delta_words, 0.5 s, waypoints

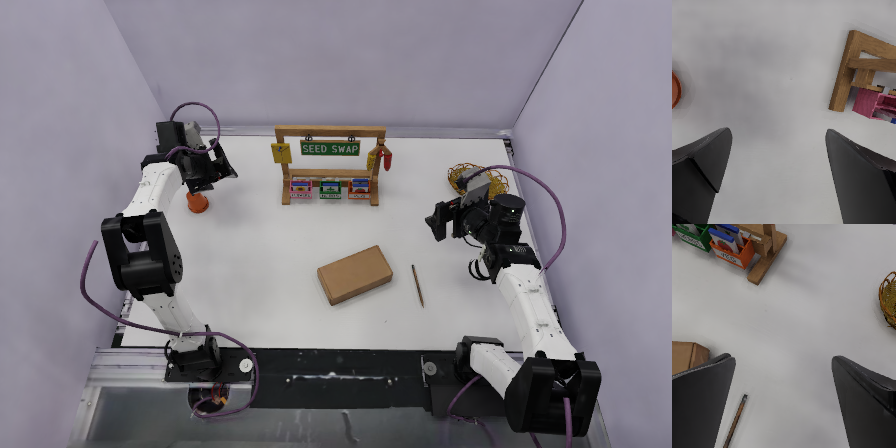R 268 774 476, -39 43 82, 90 0 43, 78. L -309 836 618, 20 77 61, 90 -39 20, 80. Camera 974, 1 87 50, 100 -1 0

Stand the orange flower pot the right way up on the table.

R right 0 tipaway 0 open 1 L left 76 down 32 near 13 tipnear 12 cw 12 tipleft 16 open 1
